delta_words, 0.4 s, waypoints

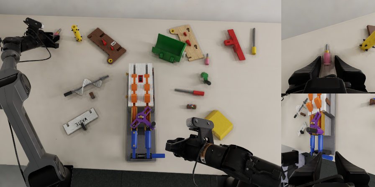R 101 695 112, -52 80 31, 84 54 0, 29. L -405 825 624, 37 63 69, 89 -2 -46, 31. Camera 840, -1 93 38, 100 1 0

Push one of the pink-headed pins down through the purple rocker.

R tipaway 0 open 1 L down 1 away 1 tipleft 1 close 30
